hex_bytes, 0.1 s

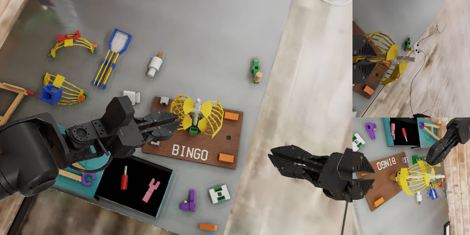R 229 832 199, -69 58 43, 53 0 85, 9. L -8 827 280, 72 56 40, 48 0 -88, 10. Camera 1013, 0 94 33, 100 0 0

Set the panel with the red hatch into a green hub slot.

800800800800800800EA68097F87F7800800800E8C
